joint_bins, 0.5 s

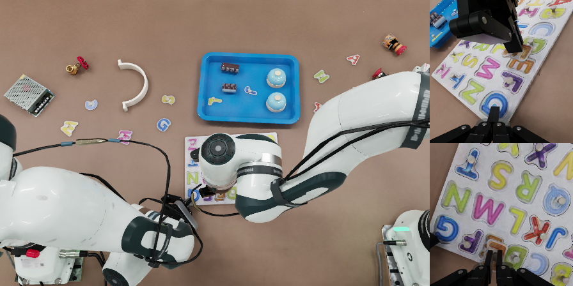R joints 60 27 17 -122 -15 147 61, 119 35 49, 1 -1 -100, 46 -89 1, 8. L joints -105 17 10 -154 107 139 -139, 90 133 22, 62 -36 -70, -74 -57 -36, 0. Camera -110 23 1043, 35 3 -93, 1 -100 -3

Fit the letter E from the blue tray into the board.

180 126 77 129 171 132 97 0 128 128 128 128 128 128 128 1
